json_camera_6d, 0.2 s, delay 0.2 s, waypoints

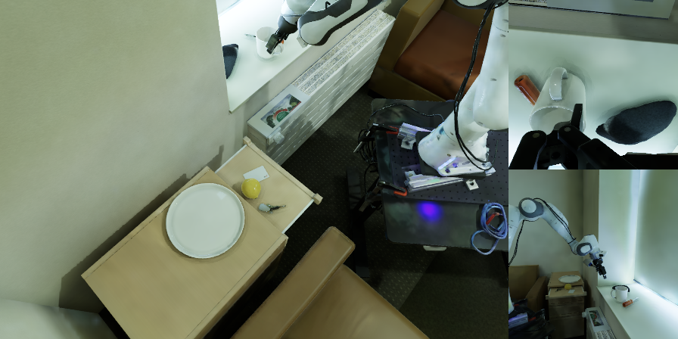R 82 -457 1200, -26 26 93, -62 69 -36, 88. Camera 1266, 0 -45 -89
{"arm": {"position": [0.082, -0.457, 1.200], "rotation": [0.740, 0.672, 0.020, -0.622, 0.695, -0.362], "gripper": 0.088}}

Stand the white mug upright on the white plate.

{"arm": {"position": [0.050, -0.510, 1.252], "rotation": [0.732, 0.680, 0.024, -0.629, 0.690, -0.358], "gripper": 0.088}}
